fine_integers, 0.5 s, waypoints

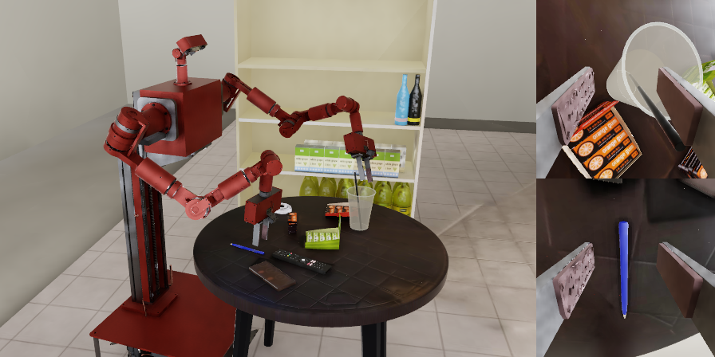R 365 -167 59, -11 1 -99, -21 -98 1, 48. L 652 238 181, 31 -51 -80, -39 -84 37, 48. Camera 946 -1676 871, -32 88 -34, 94 34 0
36471,-16745,5885,-31164,3265,1719,4805,65217,23805,18106,25694,-4331,5696,4780

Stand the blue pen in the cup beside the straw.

37570,-16710,4113,-31180,3320,1772,2722,66388,23064,16207,25710,-4345,5699,2870
